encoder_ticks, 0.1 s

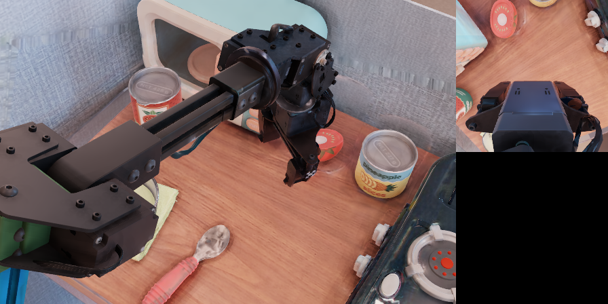R joints -4 27 -11 5 71 25, 394 -16 113, 6 6 -100, -52 -85 -8, 52. Camera 38 -186 610, 51 35 -79, 57 -82 0
2000,2352,1918,2103,2859,2332,52

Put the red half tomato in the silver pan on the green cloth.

1990,2482,1714,2103,2895,2460,52
